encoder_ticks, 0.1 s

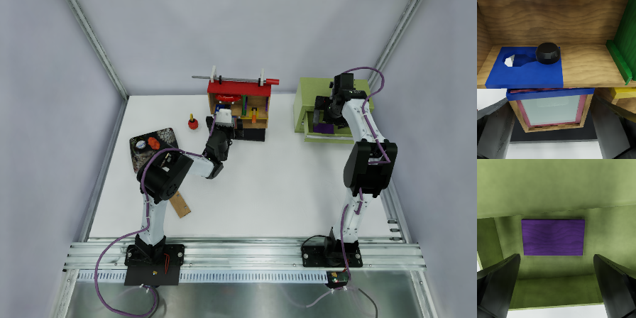R joints -4 116 104 -49 2 5, 474 -335 141, 49 -7 -87, -15 -99 -1, 88. L joints -36 120 59 63 -28 0, 494 57 147, 99 -13 6, -13 -99 3, 83. Camera -174 2 951, 51 1 -86, 1 -100 -1
2007,3363,3230,1486,2072,2107,88,1641,3410,2716,2770,1735,2043,83

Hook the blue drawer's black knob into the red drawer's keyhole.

2012,3383,3229,1494,2085,2118,88,1641,3410,2708,2752,1723,2038,81
